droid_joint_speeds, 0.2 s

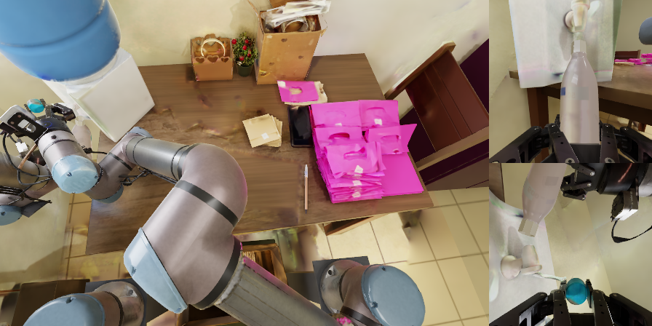R joints 144 -27 62 -205 -106 18, 527 504 180, 79 59 -17, -55 80 23, 33. L joints 122 -33 110 -166 -166 -90, 530 494 -46, 51 -82 -25, -85 -53 1, 53. Camera 68 0 747, 41 -8 -91, -9 -100 4

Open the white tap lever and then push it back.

[-0.01, -0.09, 0.08, 0.12, 0.14, -0.31, 1.00, 0.00, 0.00, 0.00, 0.00, 0.00, 0.00, 0.86]
